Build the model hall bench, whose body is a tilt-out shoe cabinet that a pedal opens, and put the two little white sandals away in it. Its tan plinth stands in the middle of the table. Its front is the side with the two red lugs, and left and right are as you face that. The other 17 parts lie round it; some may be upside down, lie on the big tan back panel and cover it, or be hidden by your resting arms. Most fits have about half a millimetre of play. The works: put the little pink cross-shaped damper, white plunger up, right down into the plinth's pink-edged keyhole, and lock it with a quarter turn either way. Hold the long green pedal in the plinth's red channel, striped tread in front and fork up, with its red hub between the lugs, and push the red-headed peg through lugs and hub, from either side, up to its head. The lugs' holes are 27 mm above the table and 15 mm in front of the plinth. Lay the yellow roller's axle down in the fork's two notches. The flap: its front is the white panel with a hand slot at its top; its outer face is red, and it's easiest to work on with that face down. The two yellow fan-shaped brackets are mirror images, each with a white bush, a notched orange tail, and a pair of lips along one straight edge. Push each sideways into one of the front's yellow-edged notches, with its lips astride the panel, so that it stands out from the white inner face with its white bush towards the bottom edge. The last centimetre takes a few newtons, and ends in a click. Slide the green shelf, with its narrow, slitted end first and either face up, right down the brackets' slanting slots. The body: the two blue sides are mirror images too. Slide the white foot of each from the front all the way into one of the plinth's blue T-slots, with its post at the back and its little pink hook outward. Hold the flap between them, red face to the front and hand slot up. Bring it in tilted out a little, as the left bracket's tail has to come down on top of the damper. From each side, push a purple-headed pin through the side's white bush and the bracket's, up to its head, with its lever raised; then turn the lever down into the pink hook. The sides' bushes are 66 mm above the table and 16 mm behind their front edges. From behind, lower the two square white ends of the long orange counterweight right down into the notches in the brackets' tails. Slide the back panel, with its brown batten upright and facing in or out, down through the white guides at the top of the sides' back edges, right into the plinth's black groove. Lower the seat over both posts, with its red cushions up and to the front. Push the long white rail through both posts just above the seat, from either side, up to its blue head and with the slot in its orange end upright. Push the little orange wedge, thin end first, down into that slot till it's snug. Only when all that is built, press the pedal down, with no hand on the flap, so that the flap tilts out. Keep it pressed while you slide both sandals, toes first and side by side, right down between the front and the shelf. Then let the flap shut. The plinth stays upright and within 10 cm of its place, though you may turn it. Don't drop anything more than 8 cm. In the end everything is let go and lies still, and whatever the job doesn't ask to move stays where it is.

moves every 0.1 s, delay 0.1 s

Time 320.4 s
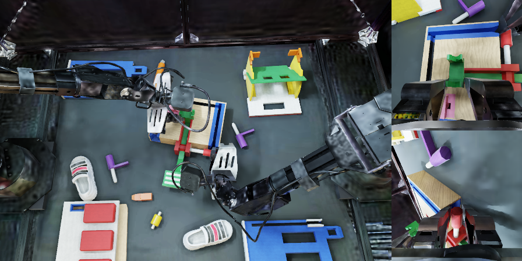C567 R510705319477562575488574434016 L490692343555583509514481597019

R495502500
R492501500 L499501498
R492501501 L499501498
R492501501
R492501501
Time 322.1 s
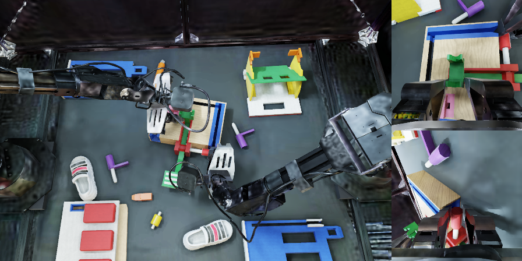C567 R509706320480562576488575435016 L489692342555583508514481597019

R495495499 L498500495
R497496500500498500490 L498500496503501499490
R498495501 L500501500501501500490
R497494500 L501502503
R496494500499499501490 L501502504498500502490
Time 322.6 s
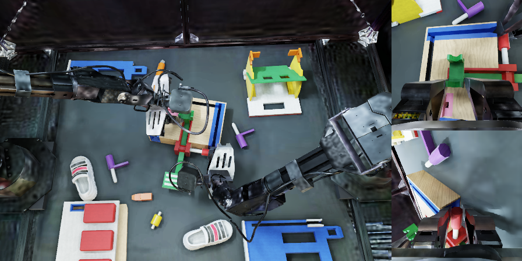C567 R509706320479562576488575435016 L489691341556582511513479597019

R493493499499498502490 L502501504497500502490
R494493499 L501502505496500502490
R494494499 L502501505496500501490
R495494499 L501502502499501500490
R494493500 L500500499502501500490
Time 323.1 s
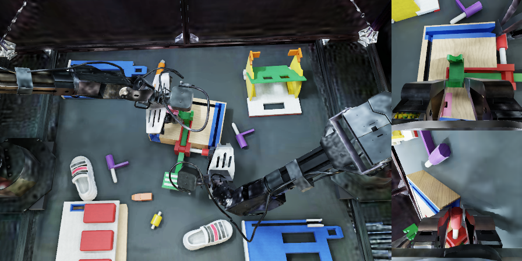C567 R509706320479562576488575435016 L489691341555583507514483598019

R494493499
R494493500 L500501499
R494493500 L500501499502500499490
R494493500 L500502501
R494493500 L502502503
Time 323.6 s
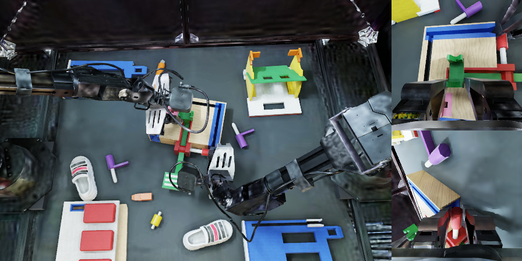C567 R509706320479562576488575435016 L489691341555583508514481597019

R494493499 L501504502
R494492499 L501502503
R495494500 L501503502
R495494500 L501502502
R494494499 L501503502
R495494500 L501503503
R495494500 L500503503
R495494499 L500503502
R494493499 L501502502
R494494499 L502502502
R495494500 L501502501
R495493500 L501503502
R495494499 L501502503
R494494499 L500503502
R495494499 L501502503
R495494500 L501502502
R495494500 L501503502
R495494499 L501502503
R495495500 L501502503
R495494500 L501502502
R495495500 L500503502
R495494499 L501503502
R495495499 L501502502
R495494499 L500502503
R494494499 L500503503
R495493500 L500503502500500501514
R495492500 L501502502500500501505
